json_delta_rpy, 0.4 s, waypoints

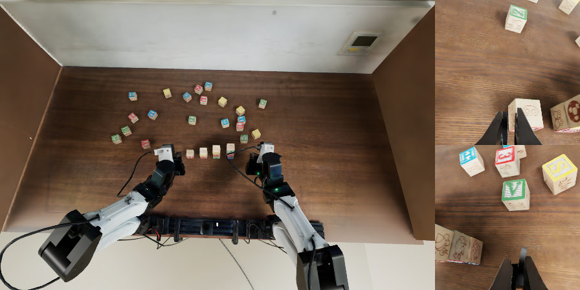R 276 -170 83, 73 28 -63, 10 -94 -31, 9. L 269 131 78, 83 -16 -54, 1 -95 30, 9. Camera -9 -43 933, 36 2 -93, 4 -100 0

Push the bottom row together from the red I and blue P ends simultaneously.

{"right": {"position": {"x": -9.0, "y": 16.1, "z": -24.2}, "rotation": {"roll": 2.1, "pitch": 0.9, "yaw": -1.4}, "grip": 0.08}, "left": {"position": {"x": -6.0, "y": 13.8, "z": -17.6}, "rotation": {"roll": -2.7, "pitch": 4.0, "yaw": -4.4}, "grip": 0.07}}
